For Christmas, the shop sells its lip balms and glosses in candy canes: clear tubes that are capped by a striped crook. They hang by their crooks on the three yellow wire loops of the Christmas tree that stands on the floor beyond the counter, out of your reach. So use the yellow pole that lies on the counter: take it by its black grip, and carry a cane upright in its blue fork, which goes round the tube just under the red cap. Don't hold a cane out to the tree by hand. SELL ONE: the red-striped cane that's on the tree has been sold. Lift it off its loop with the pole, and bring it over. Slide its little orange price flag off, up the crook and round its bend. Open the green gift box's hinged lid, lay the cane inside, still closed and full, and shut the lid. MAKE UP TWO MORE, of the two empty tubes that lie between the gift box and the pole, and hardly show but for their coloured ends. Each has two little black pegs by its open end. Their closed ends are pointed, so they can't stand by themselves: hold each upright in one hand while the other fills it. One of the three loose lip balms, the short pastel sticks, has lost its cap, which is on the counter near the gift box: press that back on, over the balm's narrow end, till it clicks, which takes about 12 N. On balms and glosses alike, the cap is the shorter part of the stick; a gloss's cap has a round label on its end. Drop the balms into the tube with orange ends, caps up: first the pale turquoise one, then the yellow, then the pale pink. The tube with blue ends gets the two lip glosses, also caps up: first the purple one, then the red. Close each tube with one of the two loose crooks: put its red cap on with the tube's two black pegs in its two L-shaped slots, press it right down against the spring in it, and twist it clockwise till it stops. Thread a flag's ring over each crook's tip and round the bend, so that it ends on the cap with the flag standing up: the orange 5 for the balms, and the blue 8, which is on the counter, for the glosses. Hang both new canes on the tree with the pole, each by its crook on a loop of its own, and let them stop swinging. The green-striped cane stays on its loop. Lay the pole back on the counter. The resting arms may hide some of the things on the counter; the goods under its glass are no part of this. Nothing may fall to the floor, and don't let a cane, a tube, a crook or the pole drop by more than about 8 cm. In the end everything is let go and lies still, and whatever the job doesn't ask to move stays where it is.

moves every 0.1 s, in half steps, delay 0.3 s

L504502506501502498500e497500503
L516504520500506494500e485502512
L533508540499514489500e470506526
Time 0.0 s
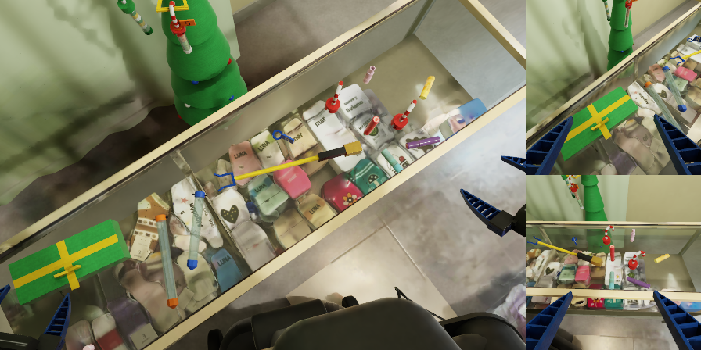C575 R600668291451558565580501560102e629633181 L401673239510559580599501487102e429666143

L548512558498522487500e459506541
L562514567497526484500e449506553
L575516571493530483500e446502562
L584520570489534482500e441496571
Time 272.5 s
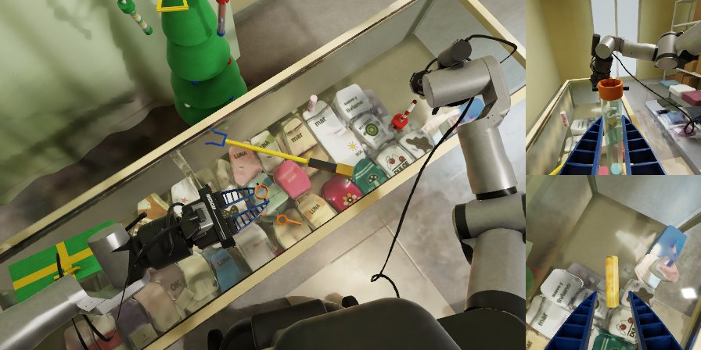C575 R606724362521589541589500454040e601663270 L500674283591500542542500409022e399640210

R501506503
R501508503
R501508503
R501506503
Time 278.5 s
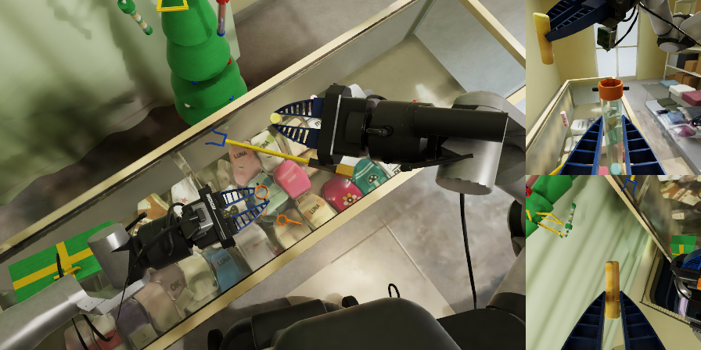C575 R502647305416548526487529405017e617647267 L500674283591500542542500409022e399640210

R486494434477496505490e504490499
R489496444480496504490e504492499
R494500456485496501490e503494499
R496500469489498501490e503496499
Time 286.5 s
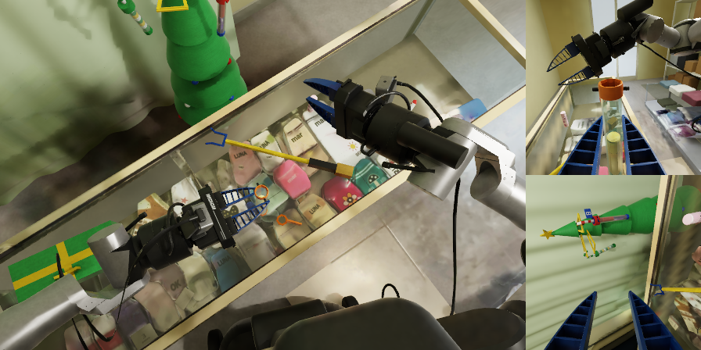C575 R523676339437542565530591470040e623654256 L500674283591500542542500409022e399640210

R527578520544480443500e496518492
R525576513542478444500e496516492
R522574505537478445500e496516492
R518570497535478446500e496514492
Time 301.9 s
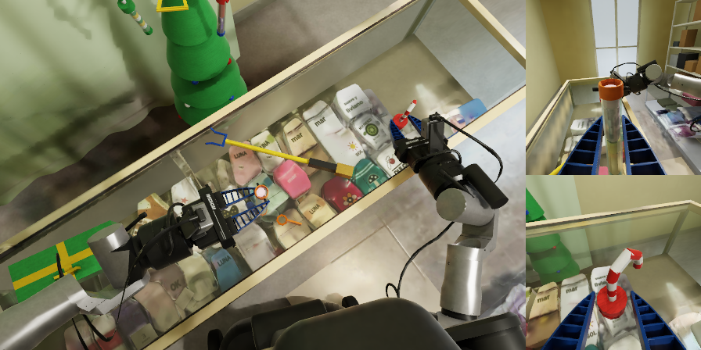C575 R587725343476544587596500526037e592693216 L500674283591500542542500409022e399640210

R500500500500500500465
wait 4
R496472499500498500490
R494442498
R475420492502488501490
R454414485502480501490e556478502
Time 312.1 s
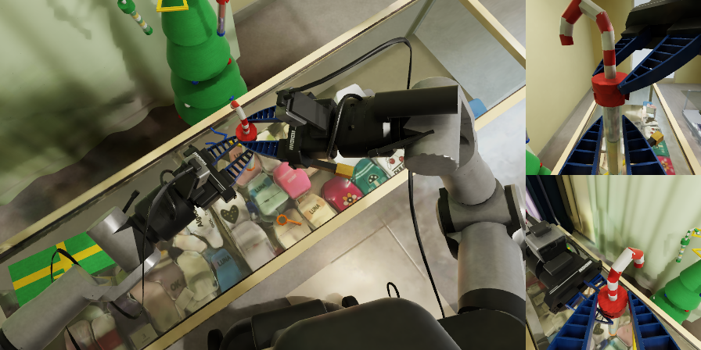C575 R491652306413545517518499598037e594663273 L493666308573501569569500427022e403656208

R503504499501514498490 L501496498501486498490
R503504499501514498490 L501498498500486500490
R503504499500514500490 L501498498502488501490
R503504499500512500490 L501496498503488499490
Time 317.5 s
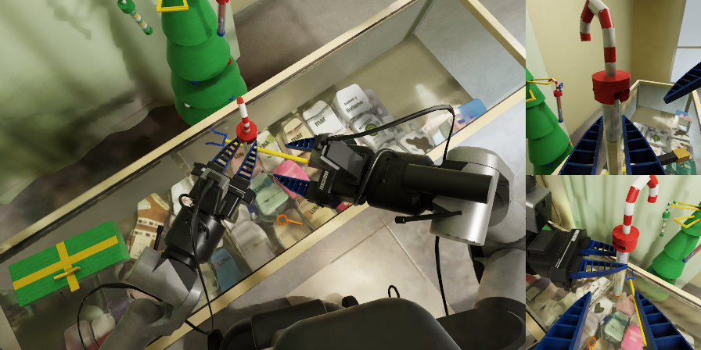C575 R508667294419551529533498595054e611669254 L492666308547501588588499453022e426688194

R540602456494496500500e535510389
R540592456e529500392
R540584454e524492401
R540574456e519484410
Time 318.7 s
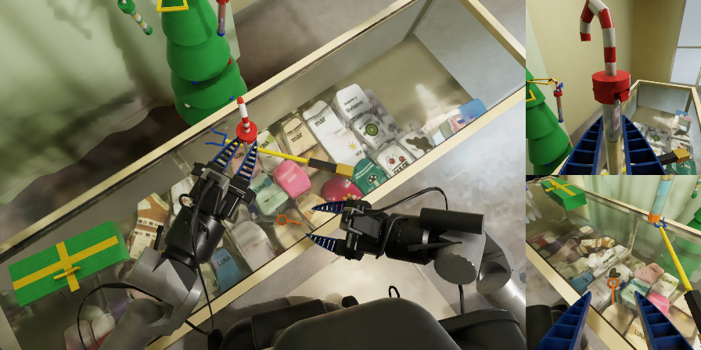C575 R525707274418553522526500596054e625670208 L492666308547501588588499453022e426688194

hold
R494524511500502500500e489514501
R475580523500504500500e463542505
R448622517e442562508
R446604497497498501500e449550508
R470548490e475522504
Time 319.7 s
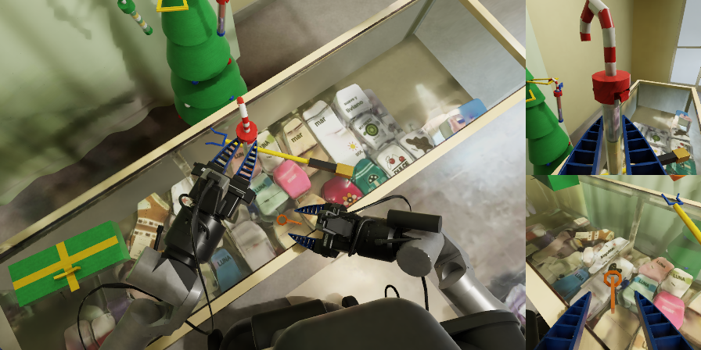C575 R517727277418553523527500596054e615680209 L492666308547501588588499453022e426688194

R500498500500500500460
R500500500500500500460
R500500500500500500460
R500500500500500500479
hold
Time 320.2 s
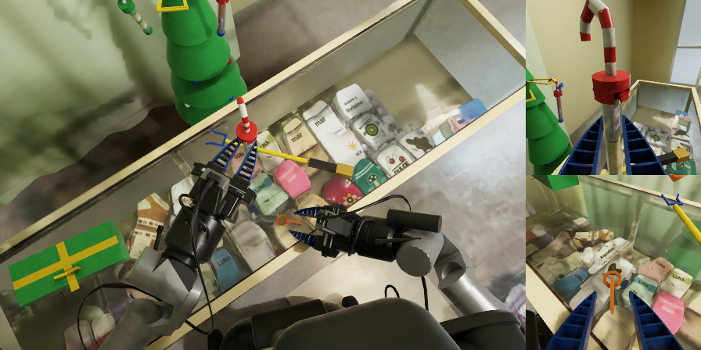C575 R517727277418553523527500596022e615680209 L492666308547501588588499453022e426688194

hold
hold
hold
hold
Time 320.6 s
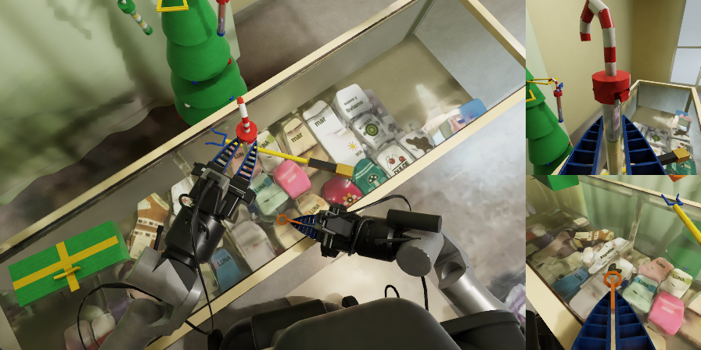C575 R517727277418553523527500596004e616679210 L492666308547501588588499453022e426688194

hold
hold
hold
R500454500
R500410500
R501432504
R501478503
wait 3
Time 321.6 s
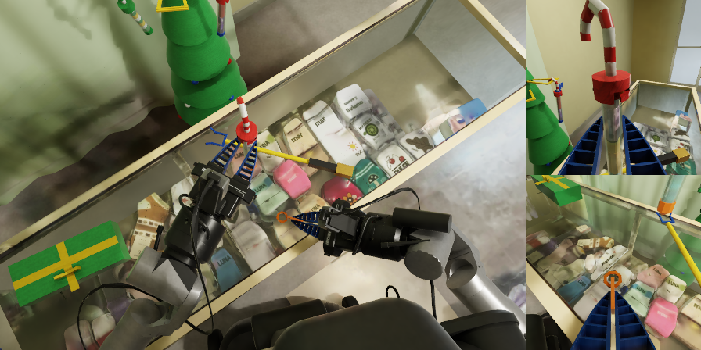C575 R517716277418553523527500596004e617678211 L492666308547501588588499453022e426688194

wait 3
L509496490502506501490e488492498
L529488463504520501490e459470497
L545480433505534504490e428442495
L549480415503538503490e420424494
L539486420499534502490e430424494
L522494446497522501490e457446496
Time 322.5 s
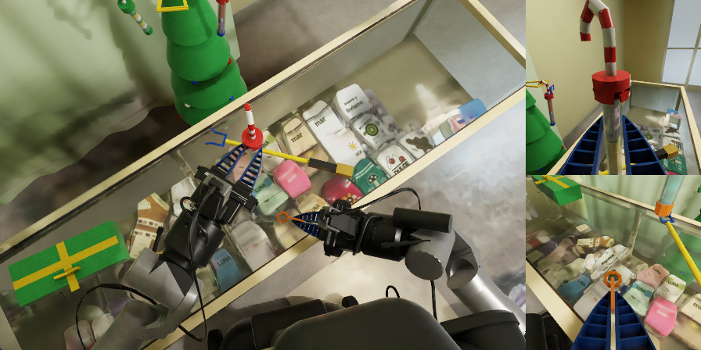C575 R517716277418553523527500596004e618678211 L498664301559499581581500441022e419682194

L507496479499508502490e484478499
L504498495
hold
L503496499
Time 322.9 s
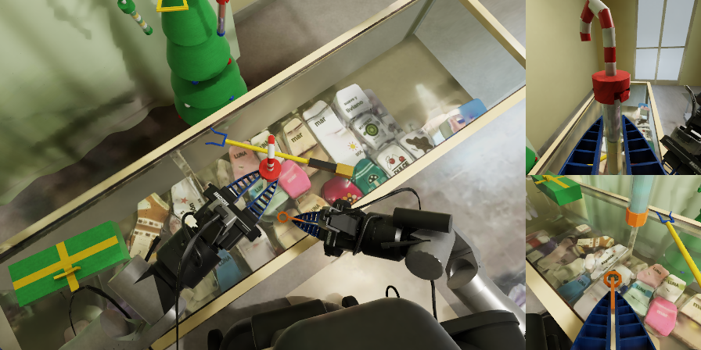C575 R517716277418553523527500596004e618678211 L503663290571501570570500429022e409672193

L503496499
L503496499
hold
hold
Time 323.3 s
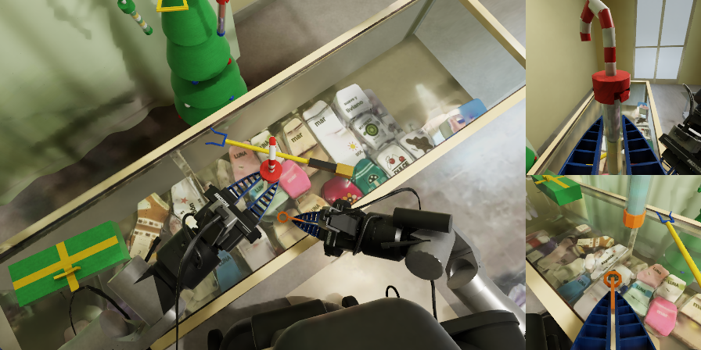C575 R517716277418553523527500596004e618678211 L503663290571501570570500429022e409671193

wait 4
R501502503496502501498e499502502
R505504504489506503498e498502506
R508506507477510505498e499502510
R511508510466514508498e498504518
R514506515459518510498e497506522
R517500518452520511498e496506526
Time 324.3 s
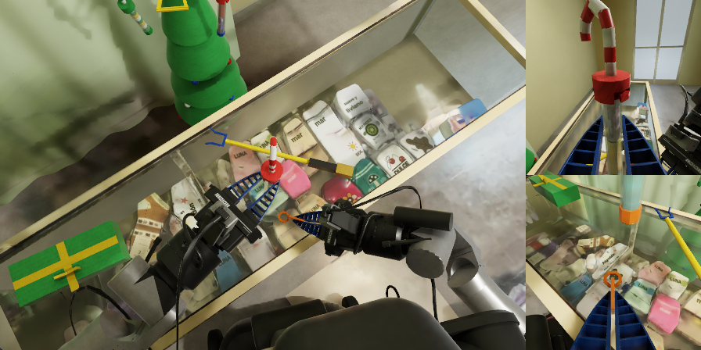C575 R518717277418554521531510594004e618678212 L503662289571501570570500429022e409671193

R518492523444522515498e497506528
R517482527439526518498e496506532
R518470529436526521498e496504532
R517456531435526525498e496504532
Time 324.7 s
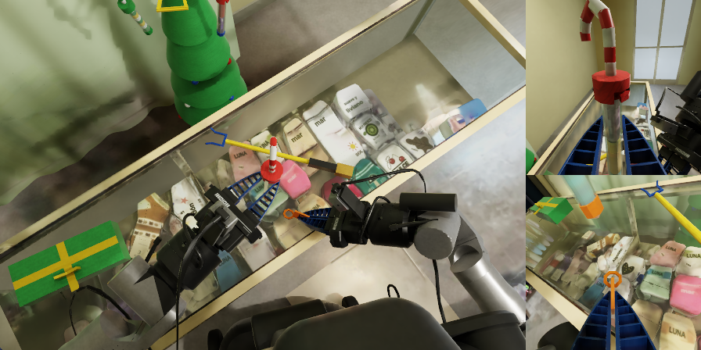C575 R521717279416552513541547578004e617679216 L503662289571501570570500429022e409671193

R518444535434524527498e493502534
R518430535436520529498e493502534
R522420537437518530498e493502534
R524414535441514531498e494500532
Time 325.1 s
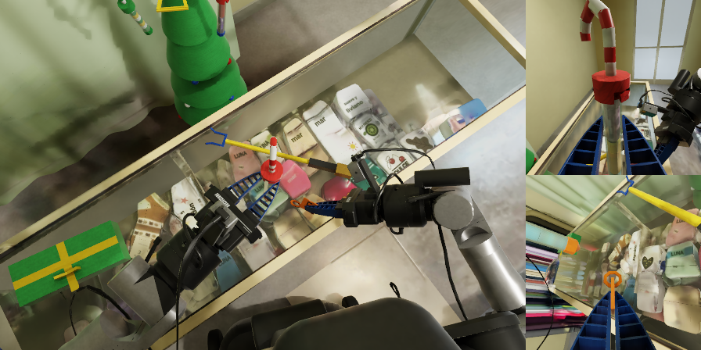C575 R524708284409541505540584536004e616680223 L503662289571501570570500429022e409671193

R525410533448510531498e494500530
R527410532452508530498e493500527
R529414528459504529498e494500525
R526424523466502527498e494498523
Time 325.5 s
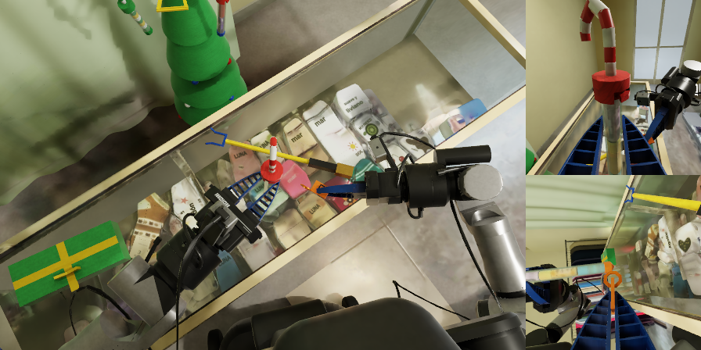C575 R529690290402520500520597489004e615680229 L503662289571501570570500429022e409671193

R523436518473500523498e496498518
R519454513482498515498e498498514
R512472508491500510498e497500509
R504488506e499500504
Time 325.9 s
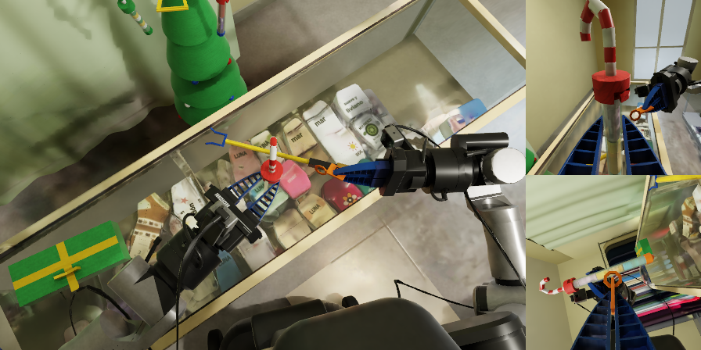C575 R535674294400501498501593463004e614679233 L503662289571501570570500429022e409671193

R501496503
hold
hold
hold
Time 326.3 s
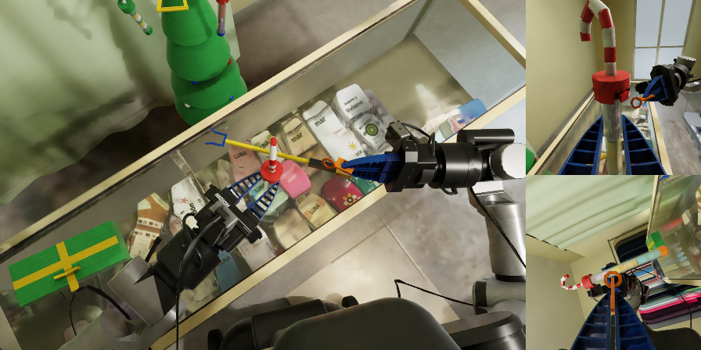C575 R536671295400497498498591459004e614679234 L503662289571501570570500429022e409671193

R491490501494498504498e497500508
R468466502478492516498e489502522
R442438504456482530498e475506538
R425422505439472537498e463508553
R419416509429466537498e457506560
R420422513426462532498e455502559
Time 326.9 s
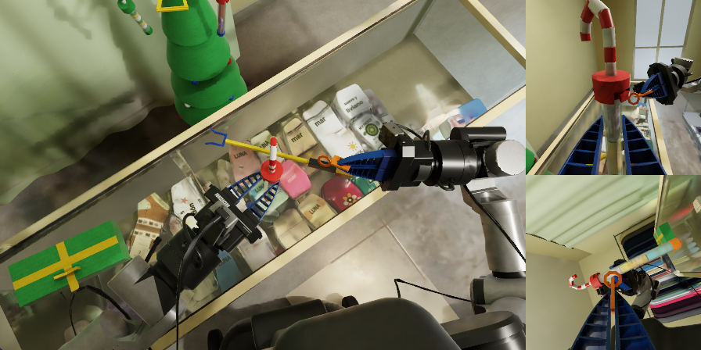C575 R531663296401484494490582443004e611680238 L503662289571501570570500429022e409671193

R428436514432462526498e456498555
R441456512448468517498e465496543
R461476508468478508498e476496528
R482492503489492503498e490498511
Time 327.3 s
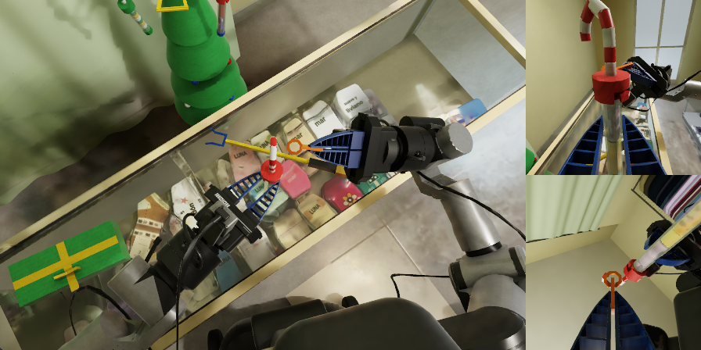C575 R516646299412454486495538408004e604680248 L503662289571501570570500429022e409671193

R494500500
hold
hold
hold
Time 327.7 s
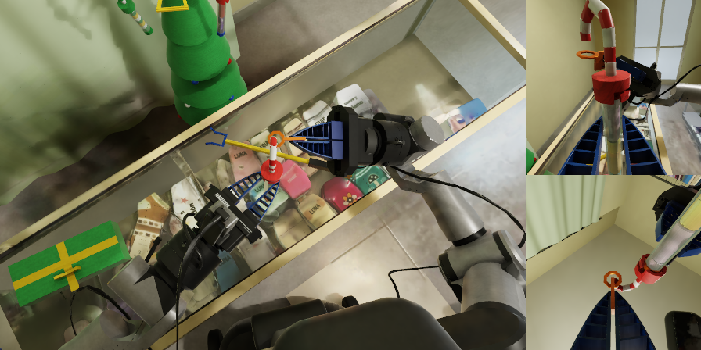C575 R511643300415450485502525403004e601680253 L503662289571501570570500429022e409671193

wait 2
R499500497
R497498495
R496498492501500498498
R496500492503500497498
R499500496
R499498496501502496498e497508491
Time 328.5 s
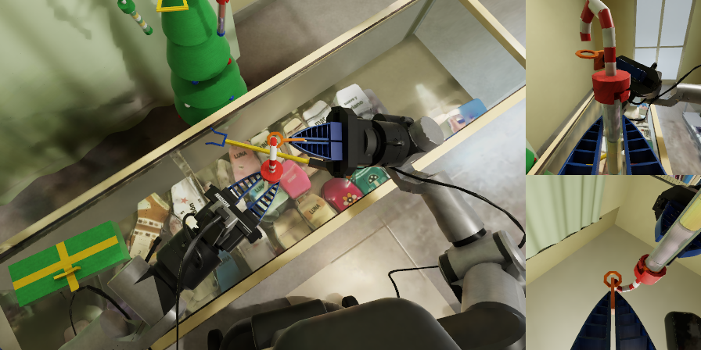C575 R510643299415450485502525403004e601680252 L503662289571501570570500429022e409671193

R497498495e497508489
R501492496
R499496496503502499498
R501494498
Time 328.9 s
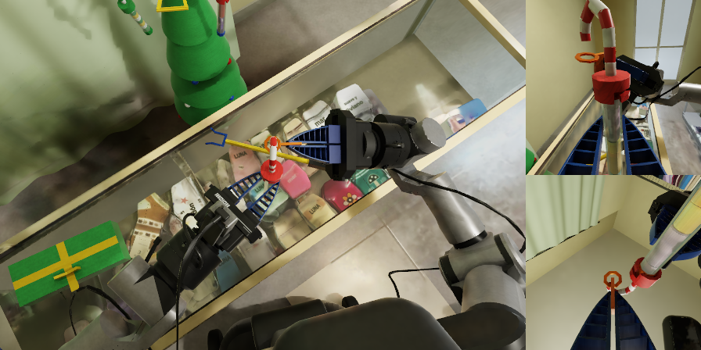C575 R510643297413452485502526404004e601680251 L503662289571501570570500429022e409671193

R502492501
R502492501
R502492501
R502494501
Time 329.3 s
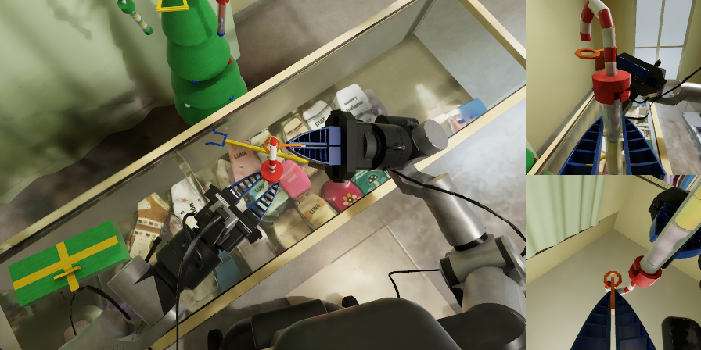C575 R509642297413453485502527404004e602681250 L503662289571501570570500429022e409671193

R502492501
R502492501500502500498
R504490501
R504492501
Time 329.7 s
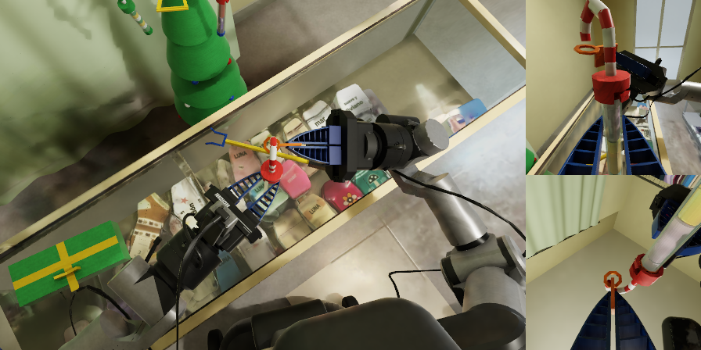C575 R509641297413453485502527404004e602680250 L503662289571501570570500429022e409671193

R501492503
R501492503502502501498
R502490501
R502490501506502502498
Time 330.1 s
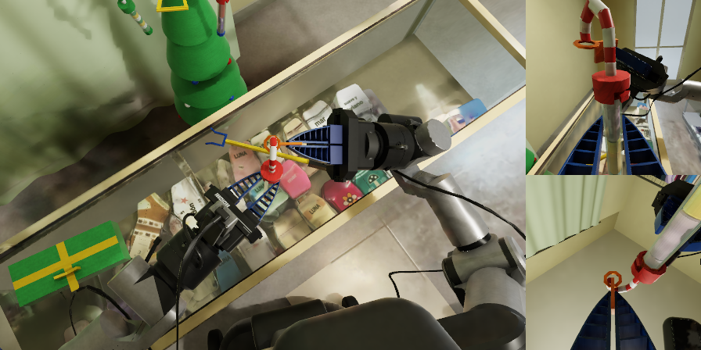C575 R509640297413453486501527404004e602680250 L503662289571501570570500429022e409671193

R502492501506500500498
R501492503
R501492503508500501498
R502492501515500501498
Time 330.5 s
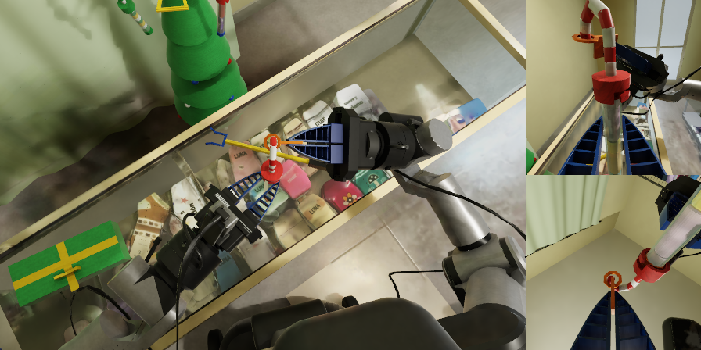C575 R509638296413453485500530405004e602680251 L503662289571501570570500429022e409671193

R502492501517500499498
R502492501515500501498
R502492501517502499498
R502492501522502499498
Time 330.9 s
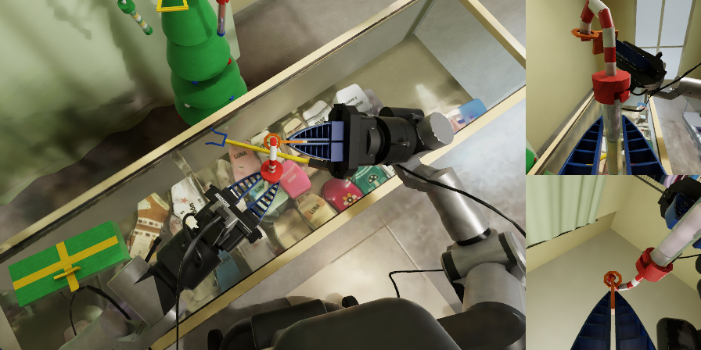C575 R509637296413454481500538407004e602679253 L503662289571501570570500429022e409671193

R502490501522500499498
R501492503513500500498
R501492503515500501498
R502494501522500499498
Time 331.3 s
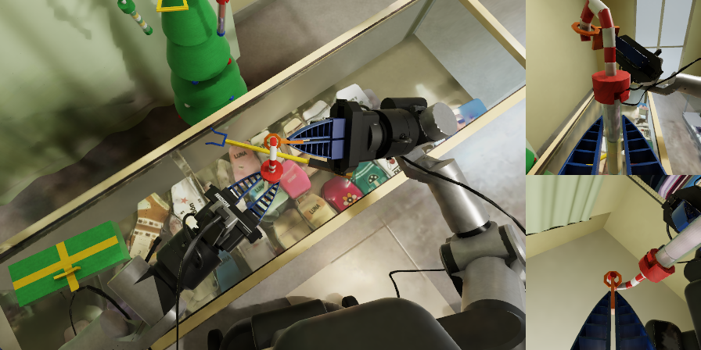C575 R509636296413458476500550413004e600677257 L503662289571501570570500429022e409671193

R502490501523500499498
R502490501523500499498
R501490498528500499498
R501492498522500499498
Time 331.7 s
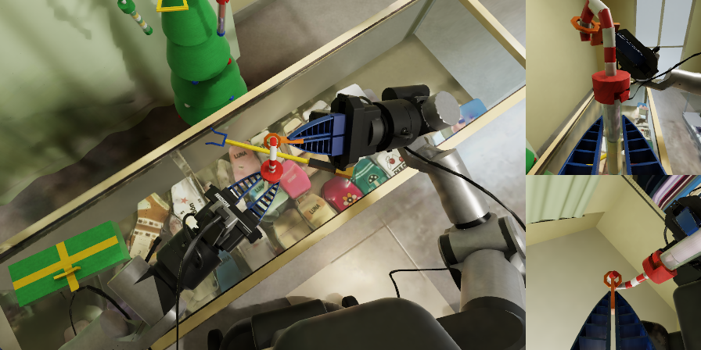C575 R509635296413462470500561421004e599674261 L503662289571501570570500429022e409671193

R502492501521500501498
R503494499528500499498
R503492499522500499498
R501492498521500501498
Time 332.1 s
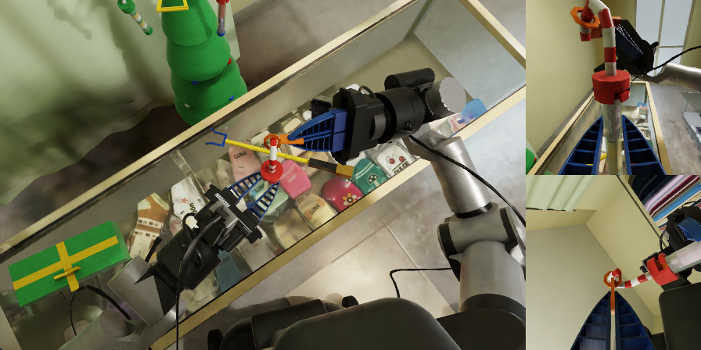C575 R509634295412468464501574432004e598671265 L503662289571501570570500429022e409671193

R501494498525500500498
R503490499522500499498
R503492499523500499498
R501494498530500499498
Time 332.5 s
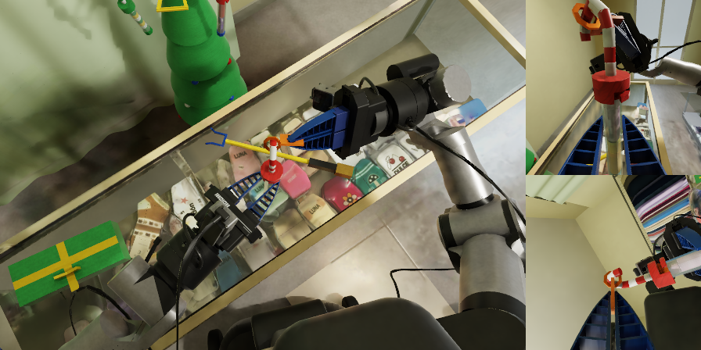C575 R509633294412475459501584446004e597668268 L503662289571501570570500429022e409671193

R500492500519500500498
R502494501
hold
hold
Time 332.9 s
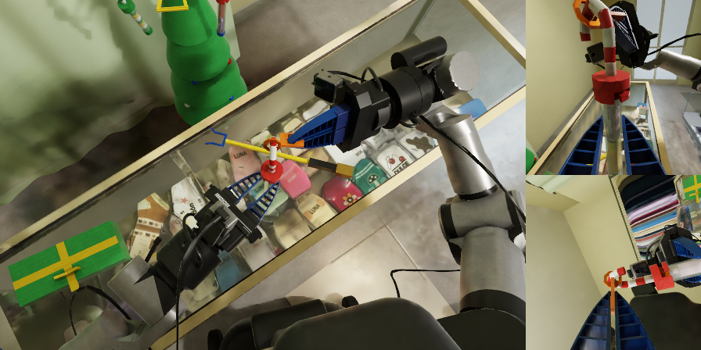C575 R509632294412483455502592460004e596665271 L503662289571501570570500429022e409671193

hold
R503498499517500499498
R504496499532500500498
R503490499536500499498
R501492498534500499498
R501492496536498499498
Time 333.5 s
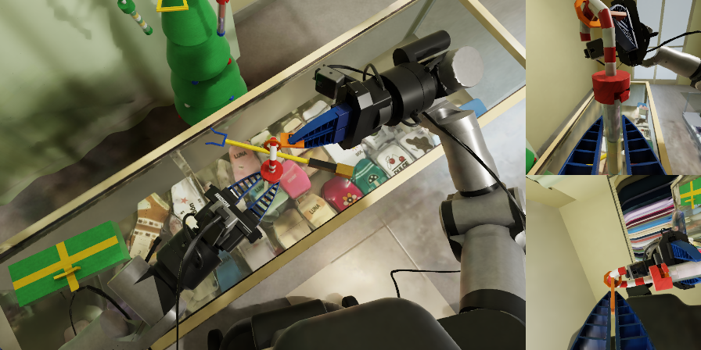C575 R510632294412488453502596472004e596662273 L503662289571501570570500429022e409671193

R502494494536498499498
R499494496536500499498
R500496494536500499498e516468508
R500496494536500499498e521466507
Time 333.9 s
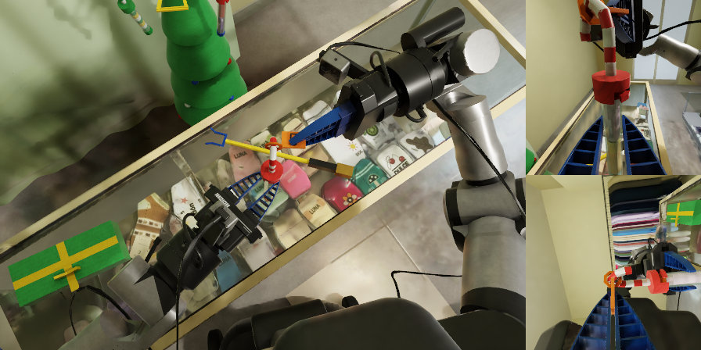C575 R510631293412501452503600497004e596657276 L503662289571501570570500429022e409671193

R500502494535500497498
R500504494535500497498
R500502494537498497498
R500498494536498499498
